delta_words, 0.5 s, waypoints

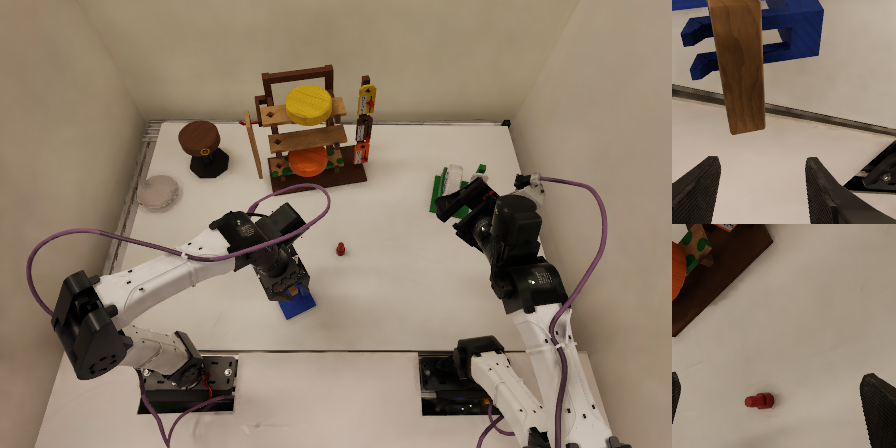R 248 685 431, -6 43 90, 77 59 -23, 82. L -78 811 312, 20 97 13, 86 -24 45, 40. Camera 964, 1 86 50, 100 -1 0

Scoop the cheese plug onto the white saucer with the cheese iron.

R right 0 L left 6 down 5 near 1 tipnear 1 tipleft 3 close 1
